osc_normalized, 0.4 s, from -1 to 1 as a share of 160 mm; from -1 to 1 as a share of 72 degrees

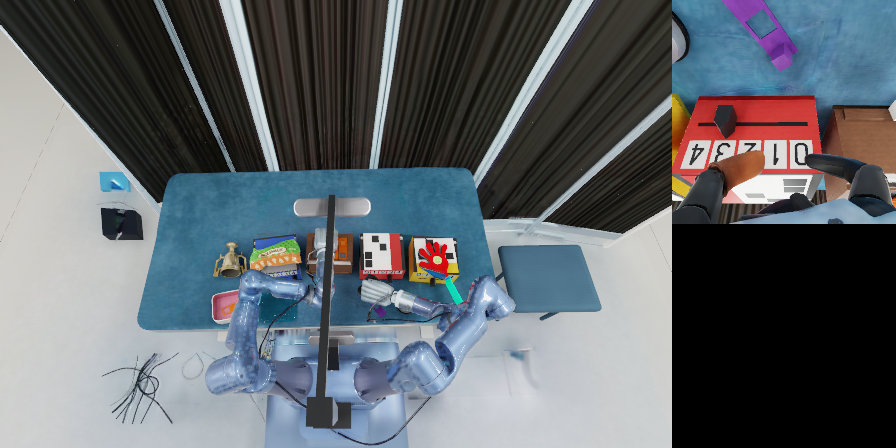R 323 -139 122, 57 -3 -82, 4 100 -1, 30, tips 3 100 112, -8 127 135, -13 79 74, -29 84 66, -47 88 59. L 456 2 138, -4 -24 -97, 100 -4 -3, 15, tips -3 104 107, 14 122 133, 23 76 91, 36 81 75, 55 88 71. Camera -86 -26 1383, 46 1 -89, -1 -100 -2

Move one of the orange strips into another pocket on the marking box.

[0.000, 0.000, 0.000, 0.000, 0.000, 0.000, 0.29, 0.000, 0.000, 0.000, 0.000, 0.000, 0.000, 0.000, 0.000, 0.000, 0.000, 0.000, 0.000, 0.000, 0.000, 0.000, 0.006, 0.006, -0.013, 0.099, -0.006, 0.001, 1.00, 0.000, 0.000, 0.000, 0.000, 0.000, 0.000, 0.000, 0.000, 0.000, 0.000, 0.000, 0.000, 0.000, 0.000, 0.000]
